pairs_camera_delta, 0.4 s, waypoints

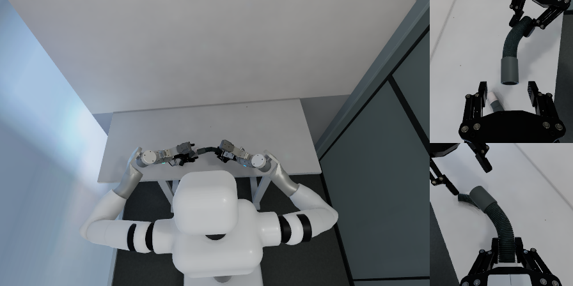R 18 39 1186, -70 -19 69, 41 -89 18, 24. L -102 42 1166, 73 -10 68, 29 94 -18, 58. Camera 1200, -1 -51 -86

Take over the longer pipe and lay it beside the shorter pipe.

R: position x=+0 y=+0 z=+0 rotation rx=+0.0 ry=+0.0 rz=+0.1 grip=-24 | L: position x=+36 y=+0 z=+20 rotation rx=-0.5 ry=+0.6 rz=+2.0 grip=-1
